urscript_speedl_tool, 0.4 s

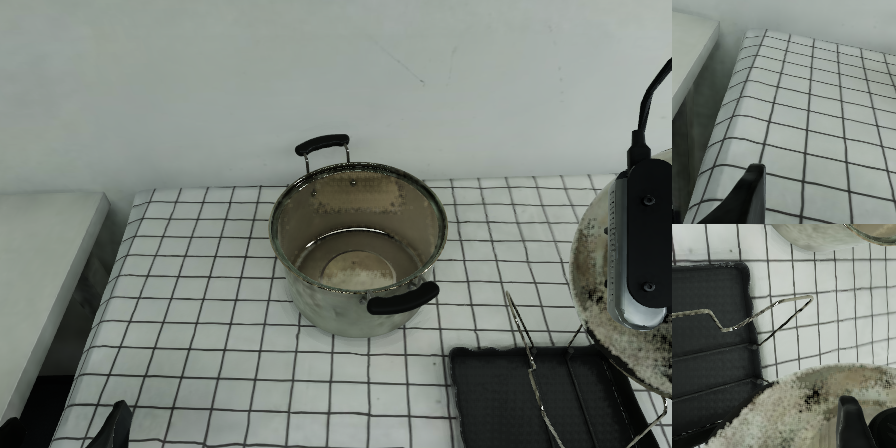R 212 298 233, -18 82 55, 12 -54 84, 35. L -260 429 159, -1 30 95, 98 -17 6, 100. Camera 572, -3 73 68, 100 4 0

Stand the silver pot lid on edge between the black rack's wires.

speedl(in_tool([-0.013, -0.053, 0.077, 0.21, -0.16, 0.03]), a=5) # right
rq_move(255) # right
speedl(in_tool([0.000, 0.000, 0.000, 0.00, 0.00, 0.00]), a=5) # left
rq_move(0) # left
